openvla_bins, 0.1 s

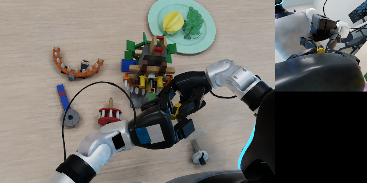R 89 45 625, -44 57 -69, -88 -13 46, 14, tips -33 75 131, -33 95 124, -59 42 53. L 78 53 608, 44 -21 87, 90 12 -43, 20, tips 24 70 118, 25 97 120, 54 44 49. Camera 728, 19 -41 -89

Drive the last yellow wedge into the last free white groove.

128 128 128 128 128 128 0 128 128 128 128 128 128 128 128 128 128 128 128 128 128 128 0 128 130 127 128 127 128 128 128 128
